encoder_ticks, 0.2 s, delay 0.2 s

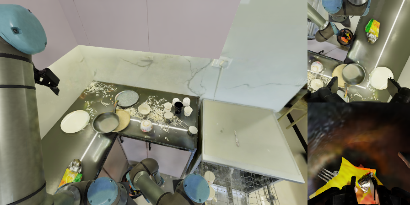R joints 131 43 58 -212 -79 98, 196 208 -701, 15 38 -91, 78 52 34, 28. L joints 93 -111 67 -53 -89 0, 250 367 599, 12 4 -99, -7 100 3, 88. Camera -126 -28 935, 68 -1 -74, -3 -100 -2
3540,2537,2705,-367,1145,3158,28,3111,781,2806,1445,1041,2052,88

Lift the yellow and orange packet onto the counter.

3535,2588,2620,-358,1155,3138,27,3111,781,2806,1445,1041,2052,88
